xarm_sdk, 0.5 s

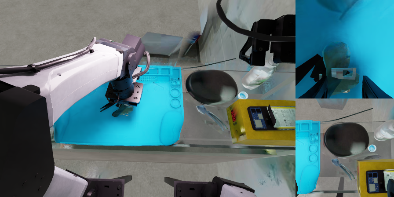R 275 -225 303, 46 1 -89, -1 -100 -2, 98. L 282 80 40, 2 0 -100, -17 -99 -1, 40. Camera 64 5 550, 41 1 -91, 3 -100 0
right.set_servo_cartesian([275.1, -225.0, 302.6, -178.6, -27.5, -1.4])
right.set_gripper_position(850)
left.set_servo_cartesian([281.7, 79.5, 40.3, -179.7, -0.9, -9.7])
left.set_gripper_position(346)

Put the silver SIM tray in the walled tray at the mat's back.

left.set_servo_cartesian([281.8, 80.4, 23.3, -179.5, 0.1, -9.7])
left.set_gripper_position(343)
